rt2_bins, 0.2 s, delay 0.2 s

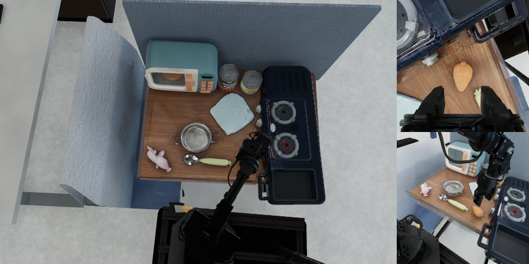R 238 -113 93, -1 2 -100, -92 38 2, 46. Camera 55 18 959, 27 3 -96, 11 -99 0

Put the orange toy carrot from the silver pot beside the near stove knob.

0 128 128 128 128 128 128 46
